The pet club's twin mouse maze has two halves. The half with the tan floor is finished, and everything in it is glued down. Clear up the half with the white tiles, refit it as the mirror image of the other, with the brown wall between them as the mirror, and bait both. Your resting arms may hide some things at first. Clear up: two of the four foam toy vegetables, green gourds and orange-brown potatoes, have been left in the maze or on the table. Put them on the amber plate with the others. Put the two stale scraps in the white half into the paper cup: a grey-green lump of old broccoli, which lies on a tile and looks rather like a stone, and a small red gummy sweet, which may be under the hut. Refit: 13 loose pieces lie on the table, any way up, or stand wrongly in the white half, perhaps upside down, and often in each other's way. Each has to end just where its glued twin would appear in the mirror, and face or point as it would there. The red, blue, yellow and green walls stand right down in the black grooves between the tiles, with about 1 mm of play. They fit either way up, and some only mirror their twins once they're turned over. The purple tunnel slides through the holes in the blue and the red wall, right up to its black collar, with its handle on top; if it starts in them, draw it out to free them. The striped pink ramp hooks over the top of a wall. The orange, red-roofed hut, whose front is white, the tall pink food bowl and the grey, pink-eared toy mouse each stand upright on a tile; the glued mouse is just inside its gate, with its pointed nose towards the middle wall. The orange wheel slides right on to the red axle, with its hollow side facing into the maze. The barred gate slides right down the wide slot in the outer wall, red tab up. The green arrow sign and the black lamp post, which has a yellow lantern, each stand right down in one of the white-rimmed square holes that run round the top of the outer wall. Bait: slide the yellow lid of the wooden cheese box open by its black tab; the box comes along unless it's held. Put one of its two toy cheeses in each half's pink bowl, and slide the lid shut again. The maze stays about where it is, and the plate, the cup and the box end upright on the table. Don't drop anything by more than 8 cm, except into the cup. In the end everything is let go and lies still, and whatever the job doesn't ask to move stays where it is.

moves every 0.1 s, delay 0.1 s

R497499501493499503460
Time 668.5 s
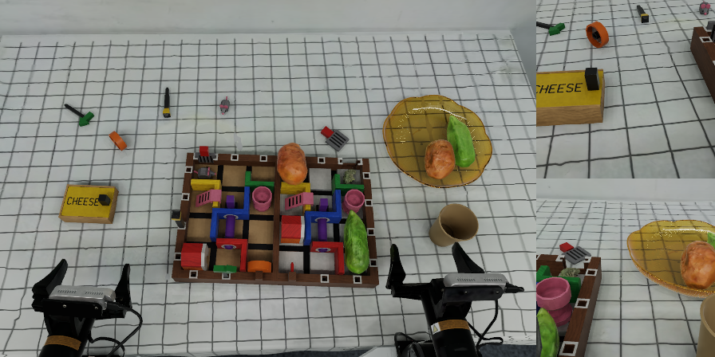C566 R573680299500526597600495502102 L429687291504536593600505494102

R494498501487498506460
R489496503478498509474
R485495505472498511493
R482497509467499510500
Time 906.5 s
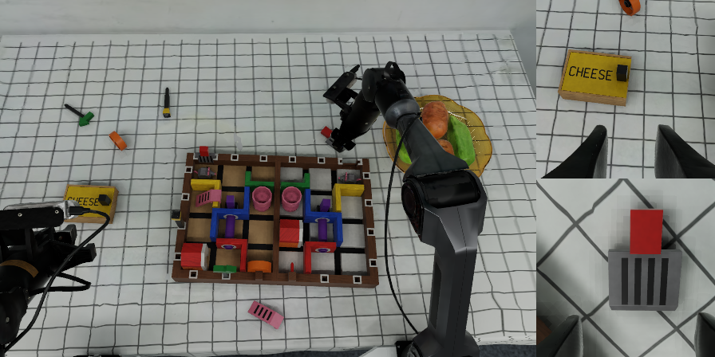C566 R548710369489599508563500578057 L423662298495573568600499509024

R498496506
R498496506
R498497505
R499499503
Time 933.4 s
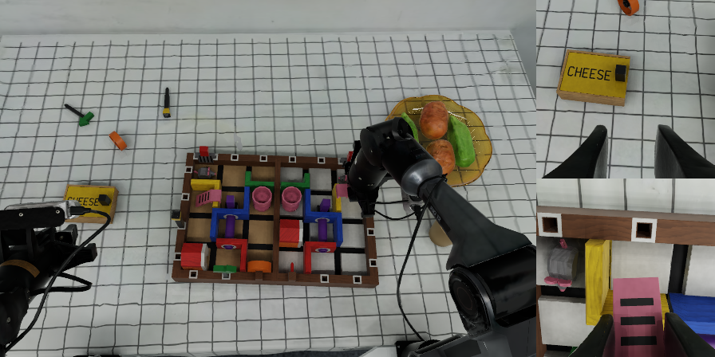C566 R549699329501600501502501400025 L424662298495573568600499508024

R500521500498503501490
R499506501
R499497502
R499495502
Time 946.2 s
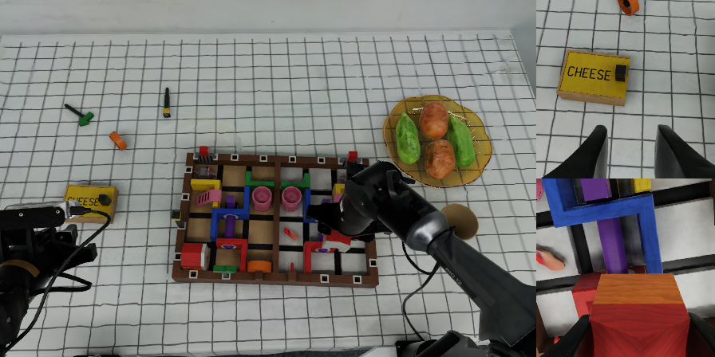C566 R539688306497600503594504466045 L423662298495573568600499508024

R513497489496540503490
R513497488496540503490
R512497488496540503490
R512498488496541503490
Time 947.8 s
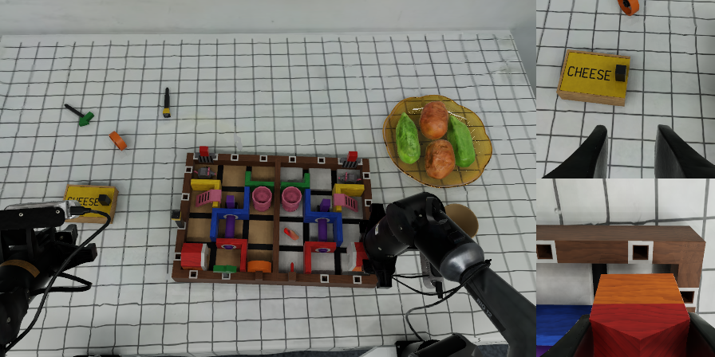C566 R551695297493600500500500400045 L423662298495573568600499508024

R498498499
R498498499
R499498499
R500498500
hold
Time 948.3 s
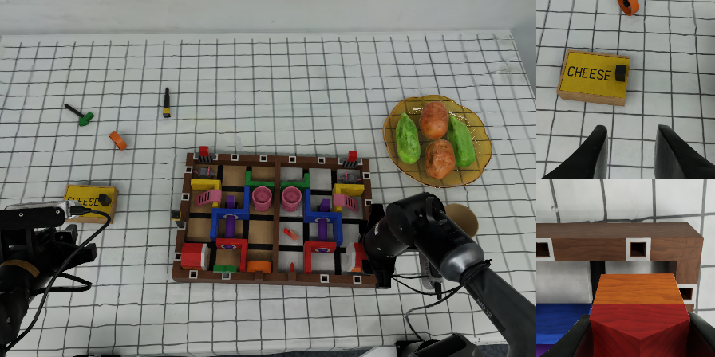C566 R551695297493600500499500400045 L423662298495573568600499508024

hold
hold
hold
hold
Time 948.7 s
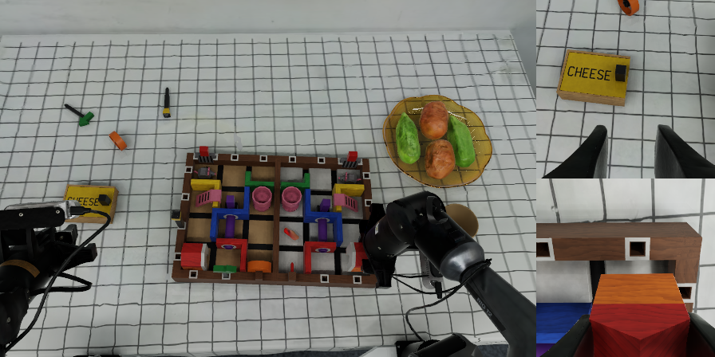C566 R551695297493600499499499400045 L423662298495573568600499508024

R500507500
R500514500
R499519500
R499523500
R499523501
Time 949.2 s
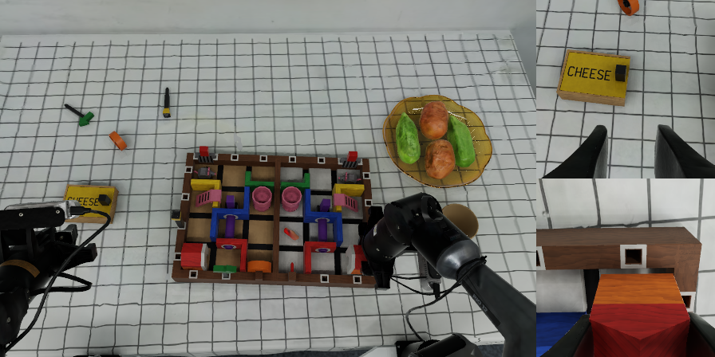C566 R551699297493600498498498400045 L423662298495573568600499508024

R499522500
R499515500
R499509500
R499504500501499500514
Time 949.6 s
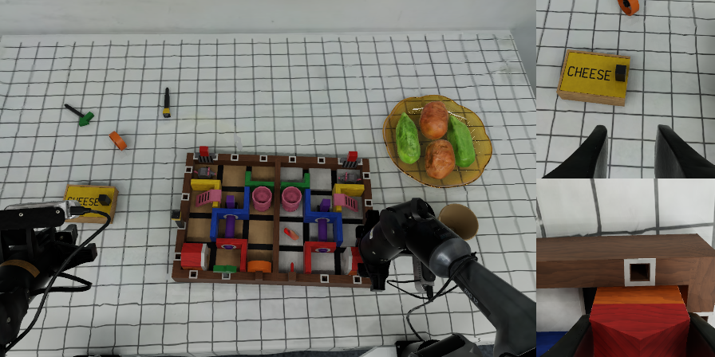C566 R551704298493600499497499400045 L423662298495573568600499508024

R499503498500499500513
R499503498500499500511
R500503499
R500503499
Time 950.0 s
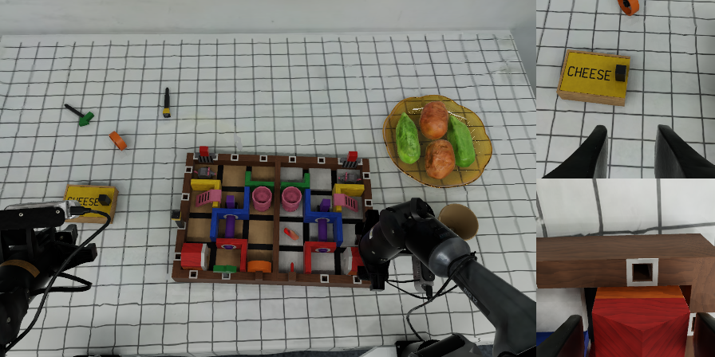C566 R551704297493600499497498400056 L423662298495573568600499508024

R500502499
hold
hold
hold
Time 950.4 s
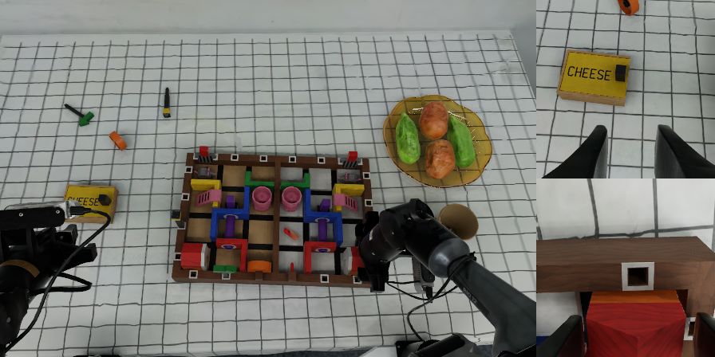C566 R551704297493600498498498400056 L423662298495573568600499508024

hold
R501489499
R502477499
R500465502501496500500
R498457503501493500500
R495467506502481499500
R492478508503471499500
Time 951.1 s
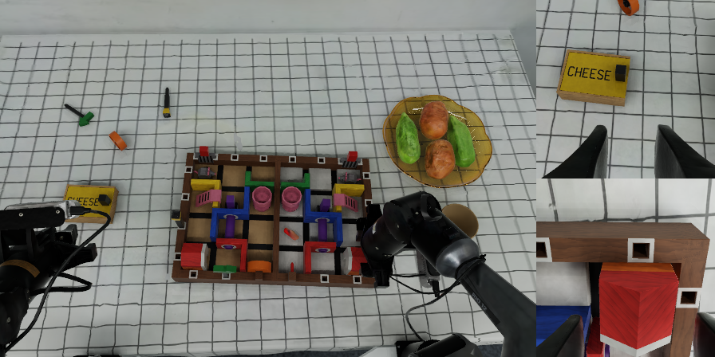C566 R550694298492600498505499400056 L423662298495573568600499508024

R490487510504464499475
R489491511504461498475
R488493511504461497487
R488494512504461497500
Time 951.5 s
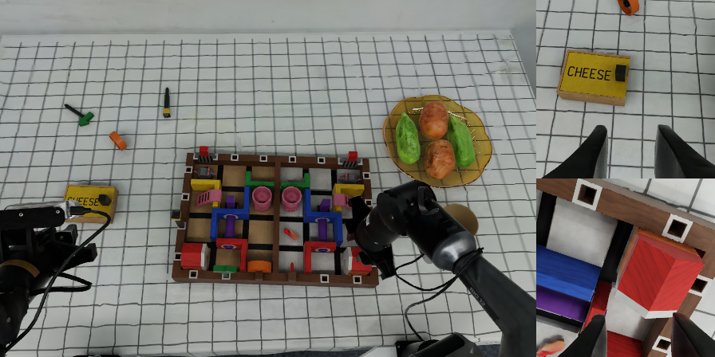C566 R545692301492600500544503410032 L423662298495573568600499508024

R488494512504461497500
R488495512504460497500
R488495511504460497500
R488495511504460498500
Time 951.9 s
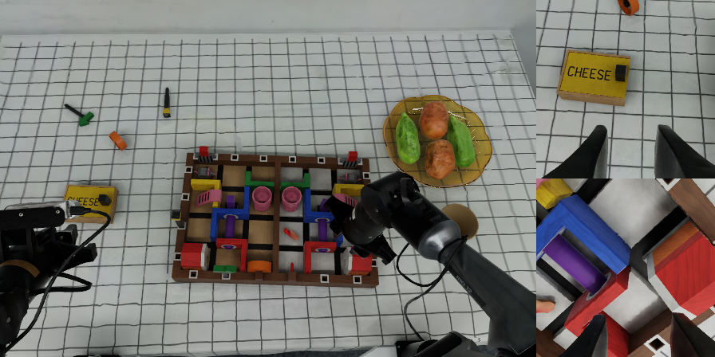C566 R540691304494600500578505438032 L423662298495573568600499508024

R487494511504460498500
R486494511504460497500
R485495511504461497500
R485496511504461497500
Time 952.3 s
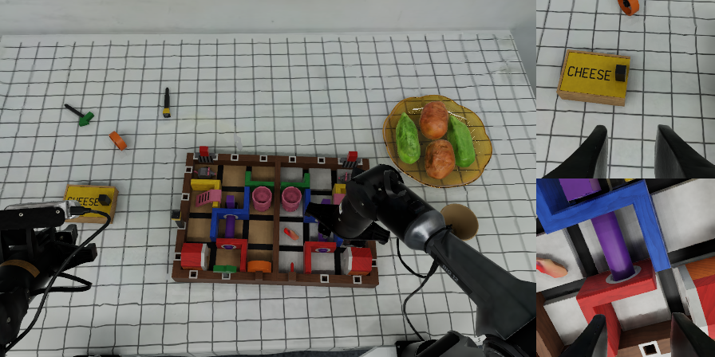C566 R534691306494600501597506477032 L423662298495573568600499508024

R485496510504461497500
R485495510504460497500
R485495510504460497500
R484496509504460497500
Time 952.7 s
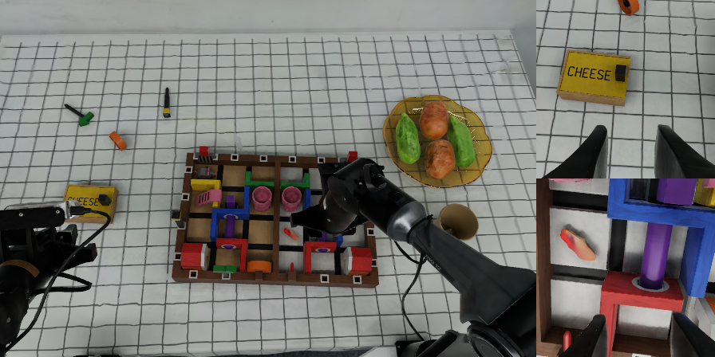C566 R529691308495600502598505520032 L423662298495573568600499508024

R484497509505461497500
R484497509505461497500
R483498509505461498500
R482498509505460498500
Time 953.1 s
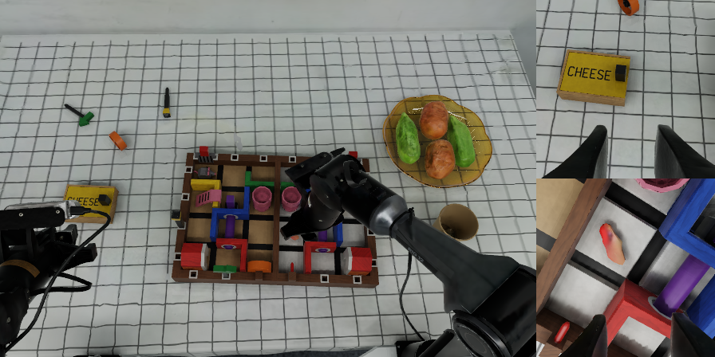C566 R522692310495600502577502564032 L423662298495573568600499508024

R483509508505463498500
R484520508505466498500
R489528508504479499500
R495533506503489499500
